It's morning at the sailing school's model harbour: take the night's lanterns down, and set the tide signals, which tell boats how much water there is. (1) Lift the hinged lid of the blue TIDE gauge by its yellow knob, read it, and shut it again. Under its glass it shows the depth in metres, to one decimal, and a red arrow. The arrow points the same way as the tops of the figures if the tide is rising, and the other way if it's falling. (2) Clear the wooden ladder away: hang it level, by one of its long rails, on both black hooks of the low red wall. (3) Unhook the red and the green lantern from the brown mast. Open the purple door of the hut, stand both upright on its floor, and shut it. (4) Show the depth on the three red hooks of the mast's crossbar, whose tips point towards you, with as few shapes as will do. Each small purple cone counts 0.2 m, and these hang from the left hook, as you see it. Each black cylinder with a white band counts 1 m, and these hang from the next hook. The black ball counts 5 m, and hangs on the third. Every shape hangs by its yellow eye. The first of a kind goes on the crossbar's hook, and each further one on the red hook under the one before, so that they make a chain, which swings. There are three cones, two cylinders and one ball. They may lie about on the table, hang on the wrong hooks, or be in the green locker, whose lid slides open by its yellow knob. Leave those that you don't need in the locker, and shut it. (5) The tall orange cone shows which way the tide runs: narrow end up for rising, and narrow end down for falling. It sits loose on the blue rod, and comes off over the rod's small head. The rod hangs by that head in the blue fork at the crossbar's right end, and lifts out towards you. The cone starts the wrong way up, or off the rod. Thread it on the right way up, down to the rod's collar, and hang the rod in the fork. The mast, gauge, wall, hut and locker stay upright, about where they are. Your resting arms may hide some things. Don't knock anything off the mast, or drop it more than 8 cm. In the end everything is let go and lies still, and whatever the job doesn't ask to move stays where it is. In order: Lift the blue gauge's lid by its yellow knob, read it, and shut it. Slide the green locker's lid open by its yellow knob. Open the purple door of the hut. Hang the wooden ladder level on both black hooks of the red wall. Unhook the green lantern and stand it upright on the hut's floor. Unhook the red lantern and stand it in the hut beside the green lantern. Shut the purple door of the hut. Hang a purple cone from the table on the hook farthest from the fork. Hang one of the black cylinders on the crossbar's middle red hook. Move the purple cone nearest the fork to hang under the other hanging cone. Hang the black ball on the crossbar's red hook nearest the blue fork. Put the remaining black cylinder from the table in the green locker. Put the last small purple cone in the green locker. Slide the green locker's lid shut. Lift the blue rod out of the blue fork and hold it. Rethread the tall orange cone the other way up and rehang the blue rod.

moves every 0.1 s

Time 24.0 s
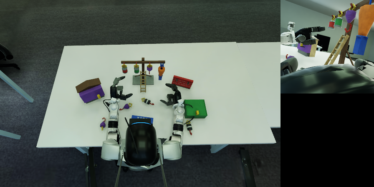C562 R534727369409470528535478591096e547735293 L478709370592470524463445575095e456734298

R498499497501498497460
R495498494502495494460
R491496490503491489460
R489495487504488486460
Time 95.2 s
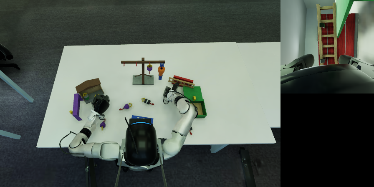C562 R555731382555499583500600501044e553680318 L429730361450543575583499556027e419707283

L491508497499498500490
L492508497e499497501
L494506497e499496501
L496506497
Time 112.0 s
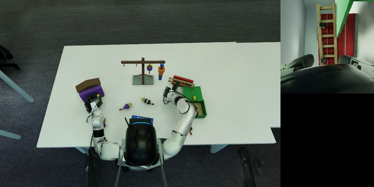C562 R555731382555499583500600501044e553680318 L431729363541507591409501541016e441733287

L501501500500499500522
L500501500500500500517
L498498500501500500512
L498497500501499500509
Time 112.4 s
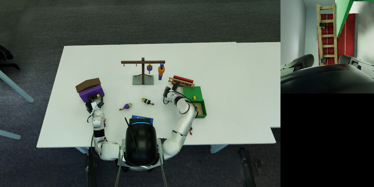C562 R555731382555499583500600501044e553680318 L432730363542508590409503542026e442733287

L497497500501499501507
L497497500501499501506
L499498500501500500506
L500498500501500500505
L498498498501500500505
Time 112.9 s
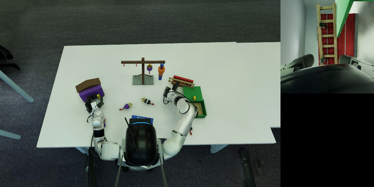C562 R555731382555499583500600501044e553680318 L431729363542508591409502542028e442733287

L497498495501500500505
L496498490501500500505
L495498487500500500505
L494497482500501500505
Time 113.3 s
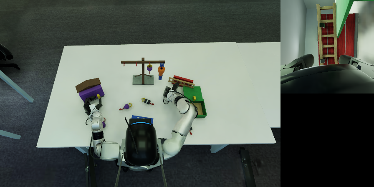C562 R555731382555499583500600501044e553680318 L429729360540508591409501540028e441733284

L492498479500501499505
L492493479501502505519
L492488481502502510519
L495482486504503516516
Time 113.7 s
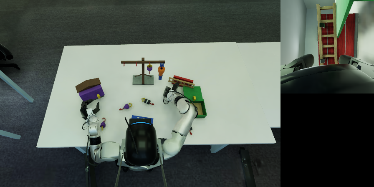C562 R555731382555499583500600501044e553680318 L426727352542510590410494542038e438732277

L496478489506503520511
L499476492506504522508
L502477494506505522507
L504477496507506521506
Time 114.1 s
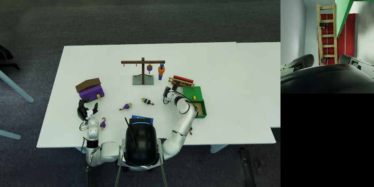C562 R555731382555499583500600501044e553680318 L426719350543515589417469546042e433729272

L505478497507506521505
L507479498507506521505
L509479498506507521505
L510481498506508521505
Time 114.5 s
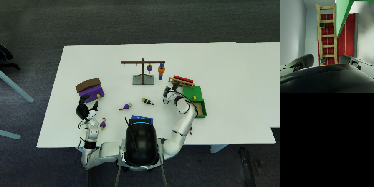C562 R555731382555499583500600501044e553680318 L428712349547518587430448549043e430726270

L511481498506508521505
L512483497506509521505
L513484497505509521505
L514486496505510520505
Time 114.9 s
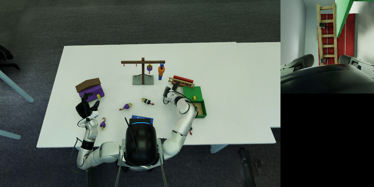C562 R555731382555499583500600501044e553680318 L434705349552526581454428553043e425720268

L515487496505510520505
L516490495504511519500
L516491495503512519500
L516493495503512519500
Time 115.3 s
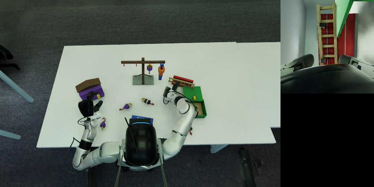C562 R555731382555499583500600501044e553680318 L441702347558536573481419555043e423715267

L514495495503512519500
L512498495502512519500
L512499494502512519500
L512502494501513518500
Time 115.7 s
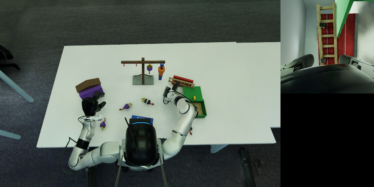C562 R555731382555499583500600501044e553680318 L448702345561547563509416554043e420711267

L511504493501513517500
L509507493500514517500
L508508493499514517500
L507511492498514517500
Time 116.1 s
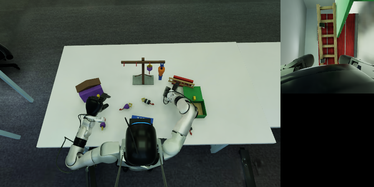C562 R555731382555499583500600501044e553680318 L453704342562559552533420551043e419707267

L505513492497514516500
L503515492497514515500
L501517492496514515500
L498519492495514515500
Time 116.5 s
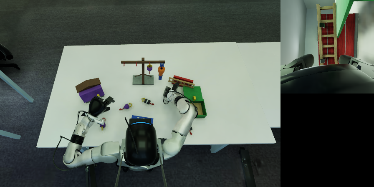C562 R555731382555499583500600501044e553680318 L456710338557574535560433543043e417702270

L496521491494514515500
L493522491493514514500
L491522491492514514500
L488522491492513513500
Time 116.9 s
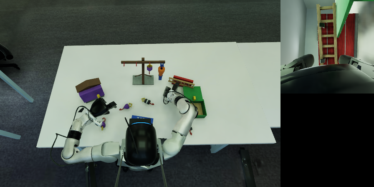C562 R555731382555499583500600501044e553680318 L456718334547586518579449534044e417698274

L486523490491513513500
L483524489490513513500
L481523490489512513500
L478523489488511514500
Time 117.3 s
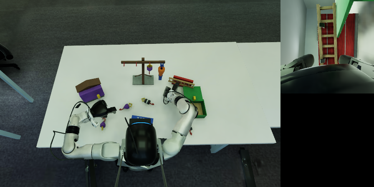C562 R555731382555499583500600501044e553680318 L452725330534594500592467521044e417696279

L476523488487511514500
L476521488487510513500
L478517490488508511500
L482513492490505509500
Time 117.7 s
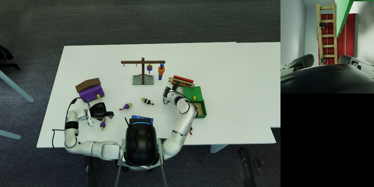C562 R555731382555499583500600501044e553680318 L445732326517597483598485511044e418697285

L485510494491504508500
L488507496493503507500
L489506498494502505500
L490505498495501504500
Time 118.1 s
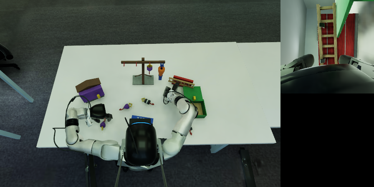C562 R555731382555499583500600501044e553680318 L441734324507596473600494505044e418697289

L492503500497500503500
L493502500497500504500
L493502501497500504500e501493506
L493502501497500504500e502492507
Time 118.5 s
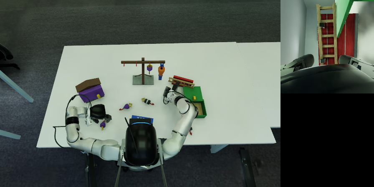C562 R555731382555499583500600501044e553680318 L439736323500595469600500502044e419696291

L495502501498499502500
L497501501
L498499503500497499500
L499497504501497498500
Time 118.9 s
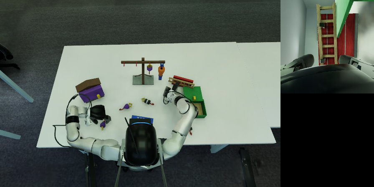C562 R555731382555499583500600501044e553680318 L438737322498594466600503501044e419695292

L500497504502497498500
L500497504502498498500
L500497504
L500498503
